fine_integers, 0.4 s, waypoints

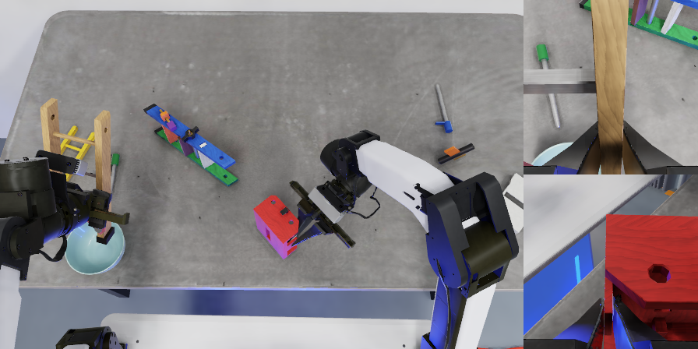R 215 -45 83, -57 64 -52, 77 64 -6, 5. L 252 292 204, 55 -14 -82, -24 -97 0, 12. Camera 13 15 839, 41 1 -91, 2 -100 0
21461,-4453,8265,-9460,-19323,-4575,470,25215,29188,20373,29078,-3538,9071,1186

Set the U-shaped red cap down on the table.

21216,-3888,7548,-8890,-19355,-5053,0,25209,29199,20364,29083,-3535,9067,0
